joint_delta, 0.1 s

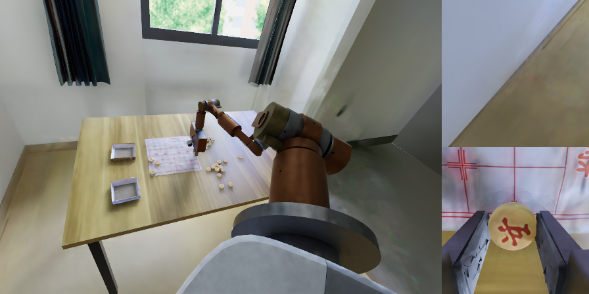R joints 120 -43 -71 -49 43 92 -74, 561 -816 32, 0 0 -100, 75 -67 0, 22. L joints 73 98 -94 -82 10 45 -17, 610 472 -73, 65 2 -76, 2 -100 -1, 84. Base. Head -62 45. Camera 140 -46 778, 27 -74 -61, -87 -47 17

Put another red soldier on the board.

R502497498507498493497490 L500500500500500500500499 B500500500
